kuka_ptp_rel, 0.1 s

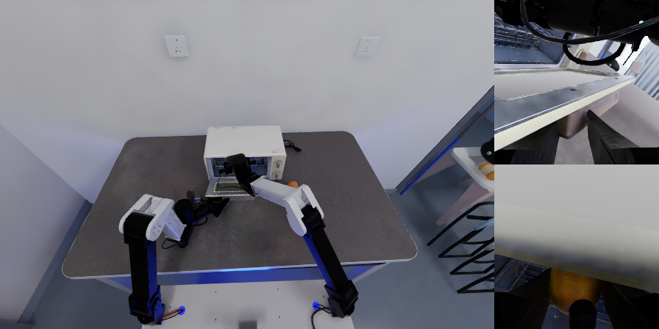R joints 35 135 105 13 19 5, 578 44 124, 90 26 -34, 28 -96 1, 42. L joints -14 120 35 80 42 -26, 384 80 88, 54 -84 -7, -71 -50 49, 24. Camera -83 3 848, 66 -2 -75, -4 -100 0

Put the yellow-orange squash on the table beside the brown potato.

R: PTP_REL {A1 0.68, A2 -3.35, A3 -5.52, A4 1.93, A5 0.65, A6 0.26}
R: GRIP(0.0)
L: GRIP(17.5)
